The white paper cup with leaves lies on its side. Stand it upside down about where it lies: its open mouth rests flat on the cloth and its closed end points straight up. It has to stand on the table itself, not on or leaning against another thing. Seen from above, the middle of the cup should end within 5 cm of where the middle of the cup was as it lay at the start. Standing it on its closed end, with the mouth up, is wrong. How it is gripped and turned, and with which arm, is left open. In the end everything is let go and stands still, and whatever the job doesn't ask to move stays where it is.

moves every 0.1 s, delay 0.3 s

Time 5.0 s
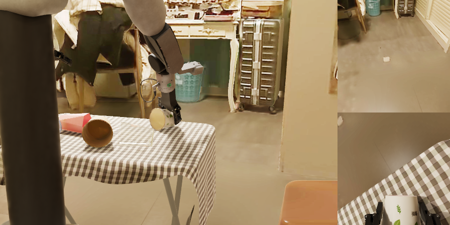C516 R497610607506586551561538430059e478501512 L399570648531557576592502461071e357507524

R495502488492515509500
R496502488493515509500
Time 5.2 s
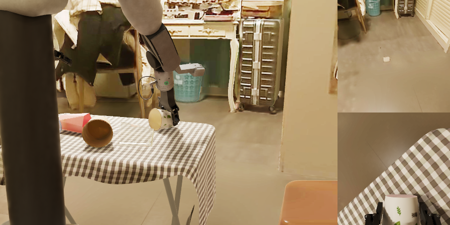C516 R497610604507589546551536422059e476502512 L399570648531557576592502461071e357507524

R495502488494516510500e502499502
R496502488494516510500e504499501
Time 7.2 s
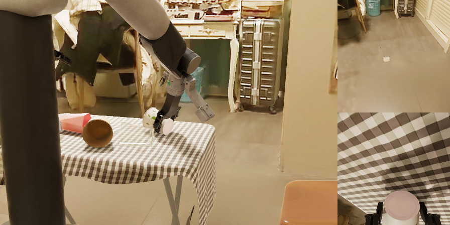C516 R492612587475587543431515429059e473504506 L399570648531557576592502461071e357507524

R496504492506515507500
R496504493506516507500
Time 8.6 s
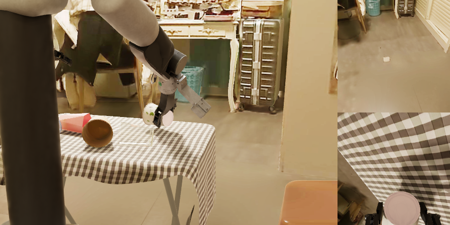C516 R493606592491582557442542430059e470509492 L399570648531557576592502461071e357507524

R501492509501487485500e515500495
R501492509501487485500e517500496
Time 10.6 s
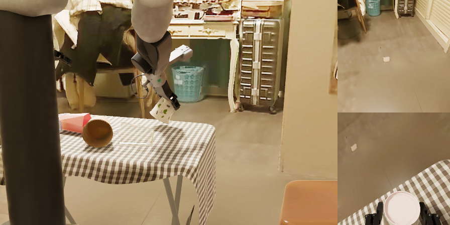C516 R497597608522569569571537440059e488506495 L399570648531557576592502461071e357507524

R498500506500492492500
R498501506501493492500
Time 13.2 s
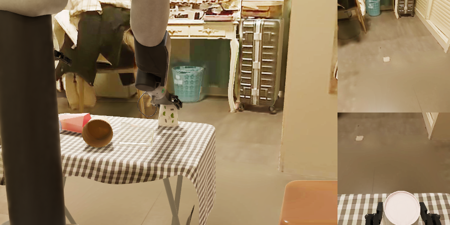C516 R496601611523557579596500472059e485504505 L399570648531557576592502461071e357507524

R498504492
R498504491
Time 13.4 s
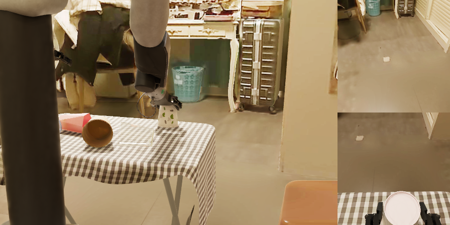C516 R496602610523557579596500472059e485504504 L399570648531557576592502461071e357507524

R498504492
R499504494
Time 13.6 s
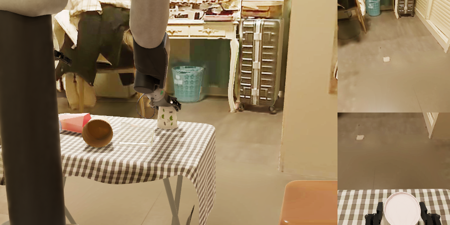C516 R495602609523557579596500472059e485504503 L399570648531557576592502461071e357507524

R500503495
R500503496
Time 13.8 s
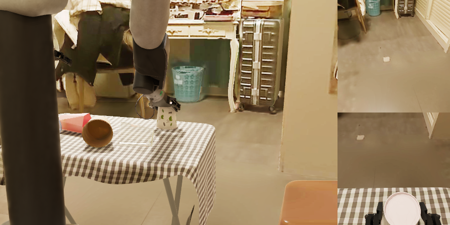C516 R495602608522557579596500472059e486505502 L399570648531557576592502461071e357507524

R501503496
R501503497
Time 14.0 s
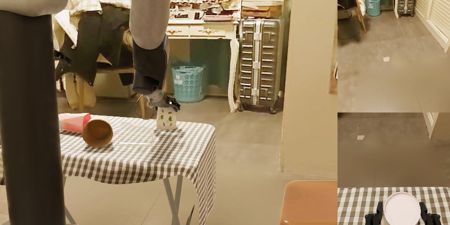C516 R494602607522557579596500473059e486505502 L399570648531557576592502461071e357507524

R501503497
R501503497
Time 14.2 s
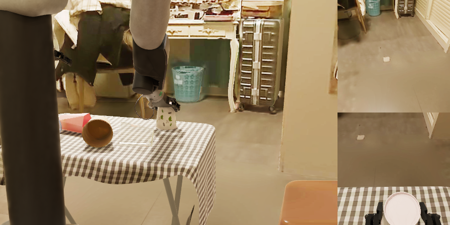C516 R494602607522557579596500473059e486505502 L399570648531557576592502461071e357507524

R501503497
R501503497499500500514
R501503497499500500512
R500501499500500500508
R500497503
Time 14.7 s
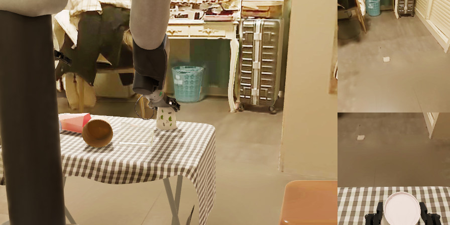C516 R494603607522557579596500473061e486505501 L399570648531557576592502461071e357507524

R500497503
R499497503
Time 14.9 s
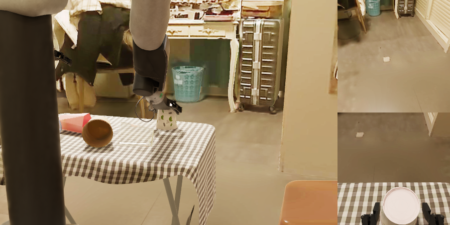C516 R495604605522558578596500473069e486505501 L399570648531557576592502461071e357507524

R500498502
R499492498
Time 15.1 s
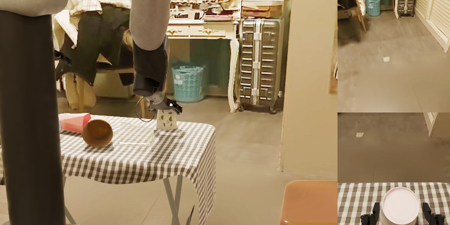C516 R495604605522558578596500473070e486505501 L399570648531557576592502461071e357507524

R499485494
R497475487
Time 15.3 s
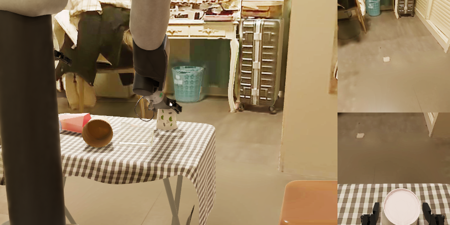C516 R494604606522558579596500473070e486505501 L399570648531557576592502461071e357507524

R495467482
R494462481
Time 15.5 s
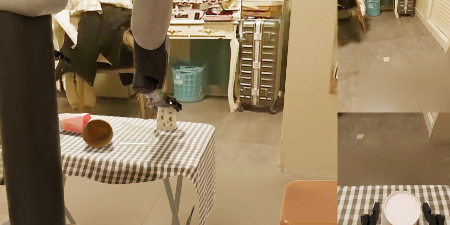C516 R494601606522558579596500472070e488505498 L399570648531557576592502461071e357507524

R495461481
R497477488
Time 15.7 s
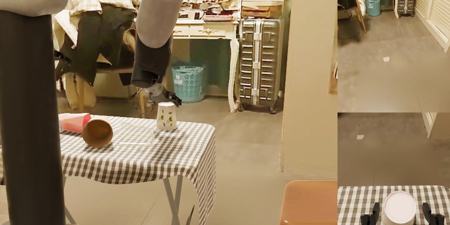C516 R494596603523558578596500472070e494505492 L399570648531557576592502461071e357507524

R499493495
R501501498
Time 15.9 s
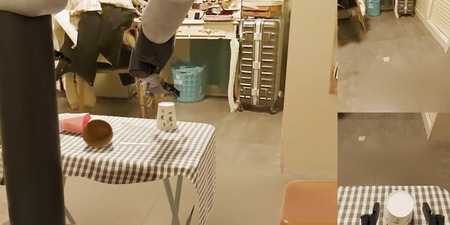C516 R493588600522558579596500473070e499504485 L399570648531557576592502461071e357507524

hold
hold
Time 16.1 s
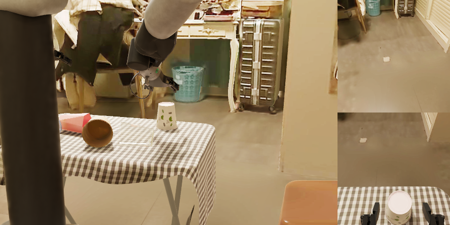C516 R492584598522557579596500473070e502504482 L399570648531557576592502461071e357507524

hold
hold
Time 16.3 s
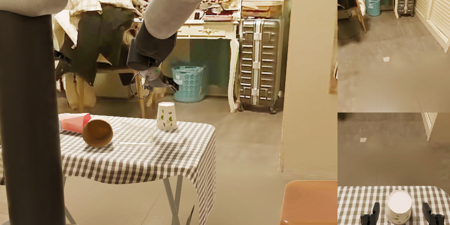C516 R492584598522557579596500473070e502504482 L399570648531557576592502461071e357507524

hold
hold
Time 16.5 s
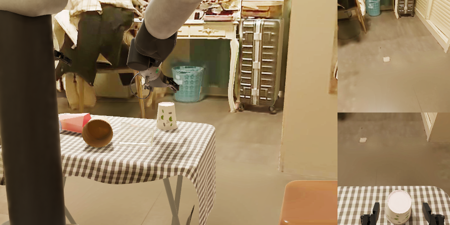C516 R492584598522557579596500473070e502504482 L399570648531557576592502461071e357507524

hold
hold
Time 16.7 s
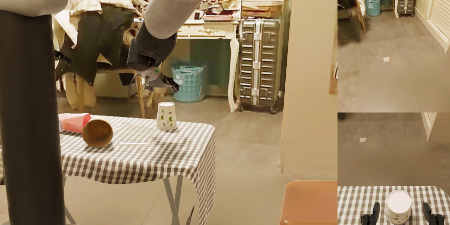C516 R492584598522558579596500473070e502504481 L399570648531557576592502461071e357507524

hold
hold
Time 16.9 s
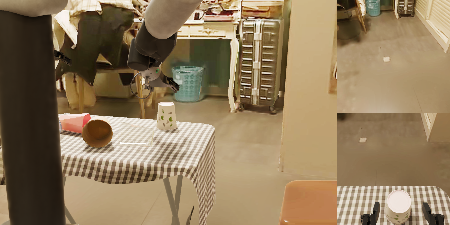C516 R492584598522558579596500473070e502504481 L399570648531557576592502461071e357507524

hold
hold
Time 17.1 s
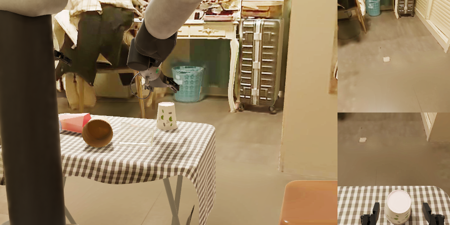C516 R492584598522558579596500473070e502504481 L399570648531557576592502461071e357507524

done
